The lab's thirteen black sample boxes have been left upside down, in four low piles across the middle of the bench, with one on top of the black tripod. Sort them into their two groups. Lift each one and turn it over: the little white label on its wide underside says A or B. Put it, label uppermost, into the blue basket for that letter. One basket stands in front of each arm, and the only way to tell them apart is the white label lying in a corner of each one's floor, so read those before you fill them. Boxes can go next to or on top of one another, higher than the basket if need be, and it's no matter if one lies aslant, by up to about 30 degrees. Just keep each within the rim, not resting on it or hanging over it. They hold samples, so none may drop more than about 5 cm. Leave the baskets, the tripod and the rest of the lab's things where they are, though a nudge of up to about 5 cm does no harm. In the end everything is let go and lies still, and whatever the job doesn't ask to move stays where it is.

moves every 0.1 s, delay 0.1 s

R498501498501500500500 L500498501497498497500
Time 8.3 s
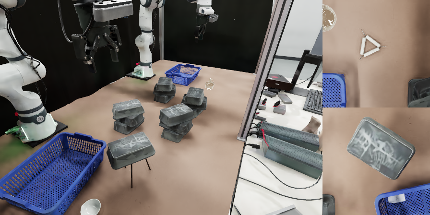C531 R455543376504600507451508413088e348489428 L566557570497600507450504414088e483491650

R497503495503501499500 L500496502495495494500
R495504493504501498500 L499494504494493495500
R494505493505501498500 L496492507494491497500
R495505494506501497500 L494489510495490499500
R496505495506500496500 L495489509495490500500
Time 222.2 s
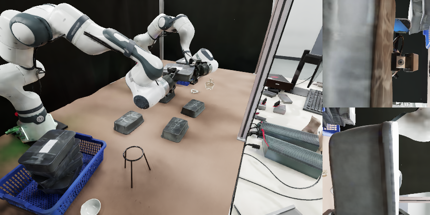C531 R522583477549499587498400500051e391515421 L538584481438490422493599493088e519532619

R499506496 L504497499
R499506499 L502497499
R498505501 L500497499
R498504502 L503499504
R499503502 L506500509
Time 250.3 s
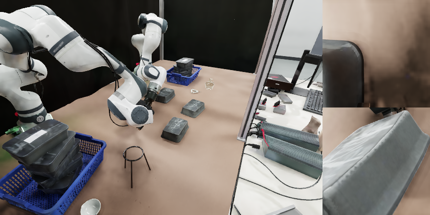C531 R454641451475558578566569470088e386517406 L467656482462565434535576555000e484529598

R511499523503525518500 L485487493497502504500
R510500522503526518500 L485486493497502504500
R509501522504525518500 L485486492497502504500
R509502521504524518500 L485486492497502504500
R508504521504523518500 L485486492497502504500
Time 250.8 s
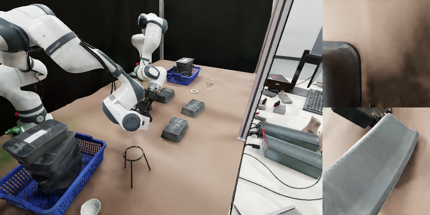C531 R453639453483551585544581461088e385516405 L467657482462565435535576555000e484529598

R508505520505522518500 L485486492497502504500
R507507520506522518500 L485486492497502504500
R507508519507522517500 L485486492497502504500
R506508518506522517500 L485486492497502504500
R506509517505521518500 L485486492497502504500
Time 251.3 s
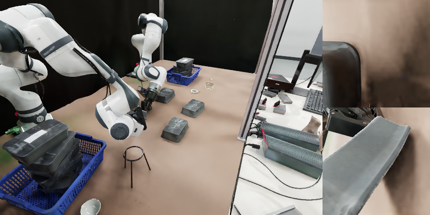C531 R451638455495540591517591461088e383515403 L467657482462565435535576555000e484529598

R505507515503520518500 L485486493497502504500
R503505512502520518500 L486486494497502504500
R501502509501519517500 L487486498497502504500
R500500507501517515500 L488486500497502504500
R499498506500515513500 L489486503497502504500
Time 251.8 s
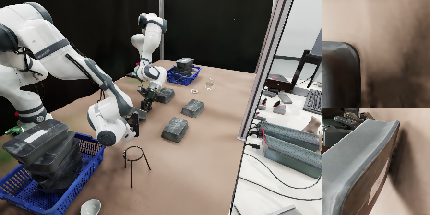C531 R449638455505535593495593465088e381514402 L467657482462565435534576555000e484529598

R501498505500511510500 L489486503497503504500
R500497504500509508500 L490486505497503504500
R500495502501508506500 L492486508497503504500
R500494501502508506500 L494487510497502503500
R499492499502508506500 L495487512497502503500
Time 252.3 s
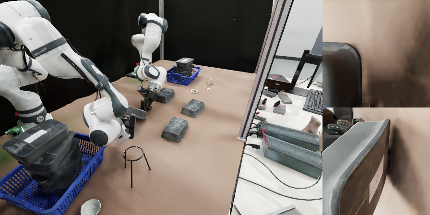C531 R447638456510535593484593466088e379512403 L466655483460564434534577554000e485528598

R499491498502507505500 L498489513498502502500
R501490498501506504500 L499491513498501502500
R502490499501505503500 L499493511498501502500
R503491500501504502500 L499493509499501502500
R504491501501504502500 L498494508499501502500
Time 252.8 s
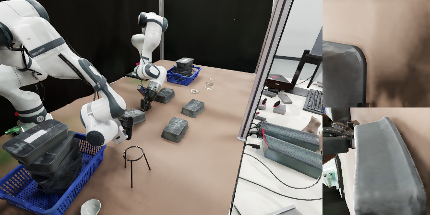C531 R446638455511535593482593467088e378511403 L466655484460563434534578553000e485527599

R504492501501504502500 L498493508
R503493501501503502500 L499494507
R502494501 L500495505
R501496501 L500497503
R500498501
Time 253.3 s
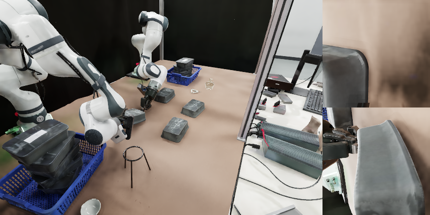C531 R447636455513535593479592468088e378510404 L466653486458562433533579552000e486525601

hold
L499502499
L500502498
L500502498
L500502498
L500502498
L500502498
L500502498
L500502498
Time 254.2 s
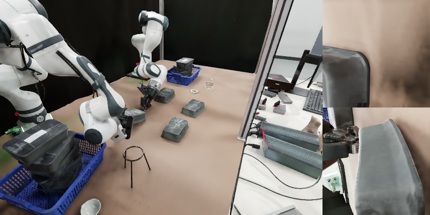C531 R447636456513535593479592468088e377510404 L465653487458562433533579552000e486525601

R503499503499499501480 L499502497
R504498505497497503480 L498502495
R505497507495496505481 L497502494
R506496508493495506500 L497502492
R505497507491494506500 L498503492
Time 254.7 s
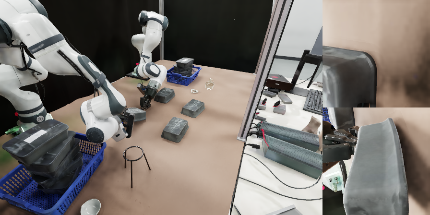C531 R448634458511536593475591468068e378509406 L464652486458562434533579552000e486525601

R504498506490493505500 L498503491
R502500503490493504500 L499504492
R502500502491493504500 L500505492
R502501502491494504500 L500505492
R502502501491494504500 L500505492
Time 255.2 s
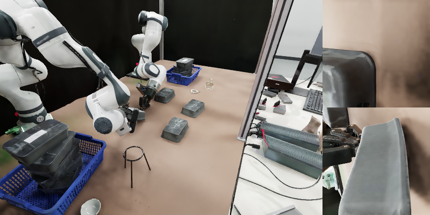C531 R449632461504542591472588461068e377507410 L463652485457561433533579551000e485525600

R502503500493495503500 L500505493
R501503498494496501500 L501505494
R501504496495497501500 L502505494
R500505495495497500500 L502505495
R500505495495497500500 L502505495
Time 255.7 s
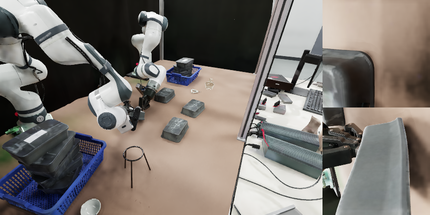C531 R449632462502544590471586458068e377506411 L463652484457561433534579551000e485526600

R500503496496497500500 L501505496
R501502498497498500500 L501504498
L501502499
hold
hold
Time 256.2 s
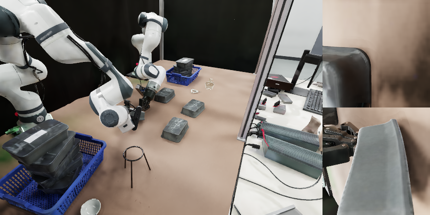C531 R450633461500548588472584454068e378506412 L463653483459562433532579553000e485527599

R498501499
hold
hold
R499500500501500500460
R499500501501500500460
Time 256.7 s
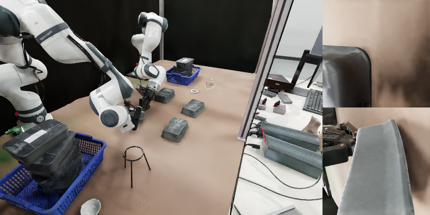C531 R450633461500548588472584454068e378506412 L463653483459562433533579553000e485527599

R499500501501500500460
R499499501501500500460
R499499501501500500460
R499499501501500500460
hold
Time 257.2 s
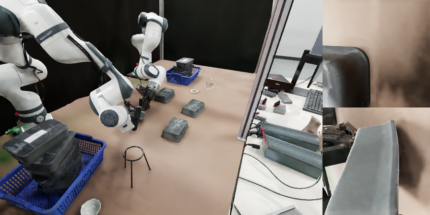C531 R450633461500548588472584454051e378506412 L463653483458562433533578552000e485527599

hold
hold
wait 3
R500485500 L504493508
R500470500 L508487515
R501458500 L511481521
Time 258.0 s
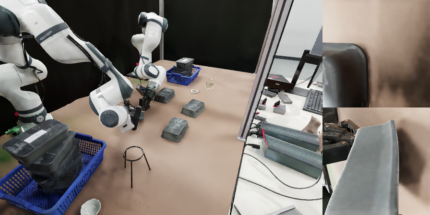C531 R449630462499546589472585456051e375504413 L465653484459562433533578553000e485525601

R504448499499504502490 L513476526
R506445500498507504490 L512472529
R506445502498508505490 L511472530
R511448507500514509490 L509466528
R516451512501519512490 L506460525
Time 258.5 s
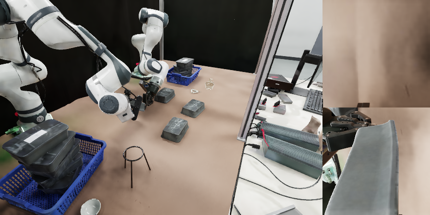C531 R453611462502546589463583458051e367498420 L471644491460563433533578553000e486517608

R520461515502522515490 L506454524
R521470516503522516490 L505452524499500502500
R523476516503523516490 L507452526498499502500
R525481516503524516490 L508453528498499502500
R526481516503524516490 L510457531497498502500
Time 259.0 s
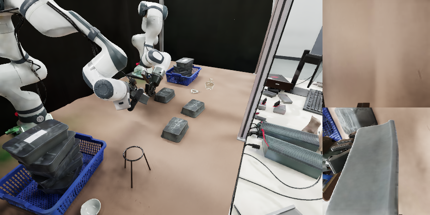C531 R460601469516543589437574475051e360493426 L475628498460561432531579553000e484506618

R525481515503524516490 L512459533497496503500
R525479514504524516490 L513461534496495503500
R525478514505524516490 L514461534495493503500
R525478513505524516490 L515461534494492503500
R525478513506524516490 L515461535493491503500
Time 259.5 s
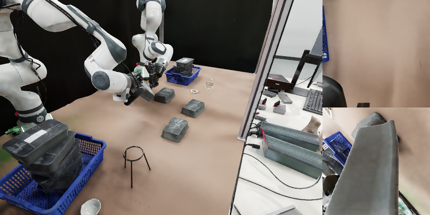C531 R469594475530542586419559499051e357491432 L481617508463558428526581552000e479497632

R525478513507524516490 L516461535493491503500
R525478513507524516490 L518462535492491503500
R525478513508524515490 L519461534491490502500
R525478513508524515490 L520461534491490502500
R525477513509523515490 L520461534491490501500
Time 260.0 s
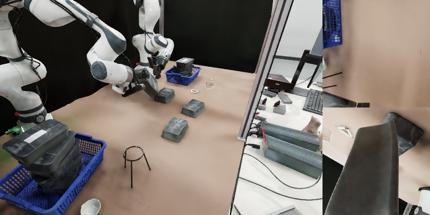C531 R478587481544541580413540528051e353490436 L488606520470553421518585550000e472490646

R526476512510523515490 L520460533491490501500
R528475512511524514490 L520459533490490502500
R530473512512524513490 L520458533490489502500
R529474512512522512490 L519460531490490502500
R526476511511520511490 L516463527491490502500
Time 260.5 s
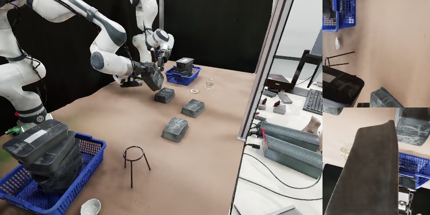C531 R486580487557540572418519554050e351489440 L496596532478548415512588546000e463487659

R524479508510517509490 L513466522492492502500
R518484504507513506490 L508473514493494501500
R516486502506511505490 L507476511493495501500
R516488501506511504490 L507478509493495501500
R516488502505510504490 L508479508493495501500
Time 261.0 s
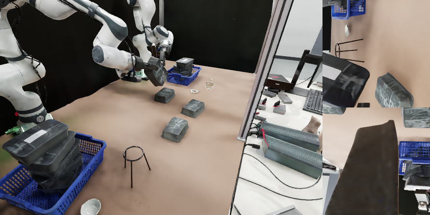C531 R489577489562539568424509564050e350489441 L499591538482545412509589544000e456487667

R515488503505509503490 L508479507494495501500
R515489503505509503490 L507479506494496501500
R514489503505508503490 L506479506494496501500
R514490502505508503490 L506480506494496501500
R514491502504508503490 L506481506494496500500
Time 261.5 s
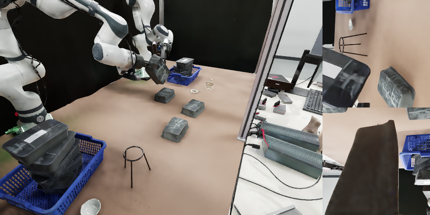C531 R491574490565538566428503569050e350489442 L501588541485543411507590543000e454488670

R513493501503507502490 L504482504494497500500
R512494501503506502490 L503484502494497500500
R511495500502505502490 L502485500494498501500
R511496500502504501490 L502486499495498501500
R510496500502504501490 L503486498495498501500
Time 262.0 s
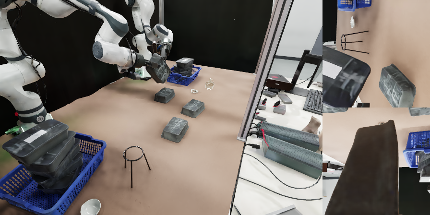C531 R492573490566538564430501571050e350489442 L502587542486543411506591542000e452488672

R510496500502504501490 L503486498495498500500
R509497500502503501490 L503488499496498500500
R507499501 L502492500497499499500
R505501500 L501496501
R504503500
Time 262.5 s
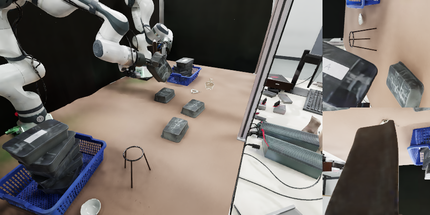C531 R494572491568538563432500573050e351490442 L502584542487539409505592539000e452488673

R502502499
hold
hold
hold
R499499499
